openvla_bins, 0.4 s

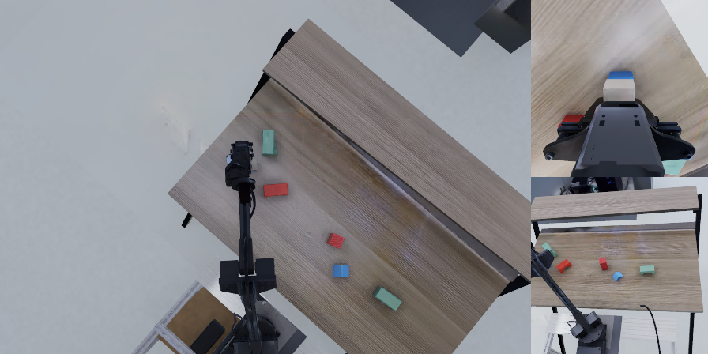R -52 -31 1148, 1 12 99, -14 -98 12, 30. Camera 1184, 0 -11 -99

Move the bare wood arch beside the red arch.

152 147 99 131 128 127 0
